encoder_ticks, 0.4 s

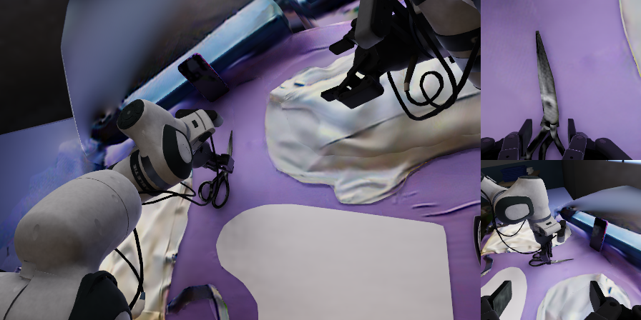R joints -49 27 55 -113 54 125 -109, 623 -95 312, 10 89 -44, 97 -18 -13, 89. L joints -35 41 32 -112 -34 142 34, 602 275 25, -1 0 -100, -26 -97 0, 46. Camera 262 -246 893, 34 45 -83, 1 -88 -47
1492,2354,2674,765,2663,3474,811,89,1651,2511,2415,771,1656,3668,2432,46

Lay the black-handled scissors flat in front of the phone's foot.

1492,2354,2674,765,2663,3474,811,89,1660,2525,2404,777,1648,3679,2437,6
